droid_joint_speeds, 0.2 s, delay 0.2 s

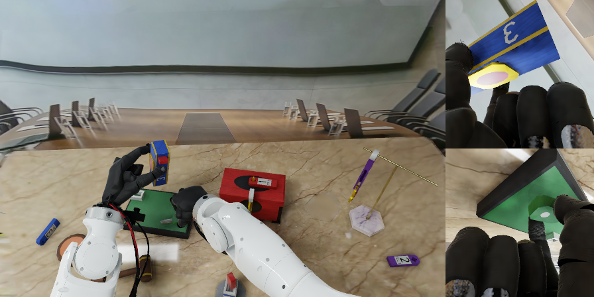R joints -64 -95 48 -61 -72 4 17, 509 135 60, -10 64 -76, -99 -11 4, 21, tips 10 -128 188, 11 -162 187, -3 -130 114, 11 -124 105, 25 -126 96. L joints 91 -77 -88 -92 20 -22 4, 520 157 284, 32 -94 14, 93 34 12, 37, tips -21 131 204, -18 170 191, -25 138 99, -4 131 97, 12 130 94. Camera 33 23 810, 70 -2 -71, -5 -100 -2

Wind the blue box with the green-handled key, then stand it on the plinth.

[0.01, -0.03, -0.01, 0.12, -0.01, -0.01, -0.10, 1.00, 0.000, 0.000, 0.000, 0.000, 0.000, 0.000, 0.000, 0.000, 0.000, 0.000, 0.000, 0.000, 0.000, 0.000, 0.000, 0.00, 0.00, 0.00, 0.00, 0.00, 0.00, 0.00, 1.00, 0.000, 0.000, 0.000, 0.000, 0.000, 0.000, 0.000, 0.000, 0.000, 0.000, 0.000, 0.000, 0.000, 0.000, 0.000]
